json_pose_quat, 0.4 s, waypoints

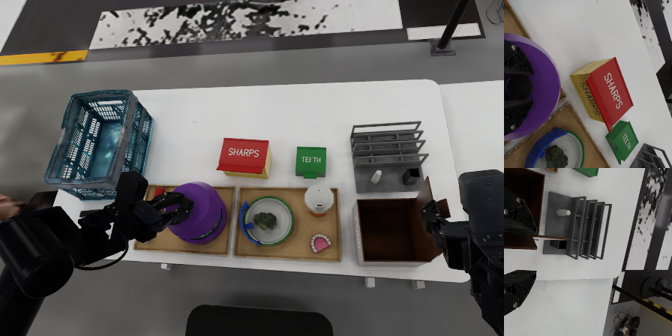R 325 -471 248, 65 -16 -74, 2 -98 22, 43. L 375 93 142, 52 -39 -76, -60 -80 0, 29. Camera 143 -205 858, 41 16 -90, 4 -99 -16
{"right": {"position": [0.325, -0.471, 0.248], "rotation": [0.102, 0.933, 0.046, 0.343], "gripper": 0.043}, "left": {"position": [0.375, 0.093, 0.142], "rotation": [0.110, 0.891, -0.296, 0.326], "gripper": 0.029}}

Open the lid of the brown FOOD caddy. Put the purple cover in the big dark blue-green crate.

{"right": {"position": [0.323, -0.512, 0.245], "rotation": [0.080, 0.936, 0.030, 0.341], "gripper": 0.042}, "left": {"position": [0.375, 0.094, 0.141], "rotation": [0.109, 0.891, -0.296, 0.325], "gripper": 0.000}}
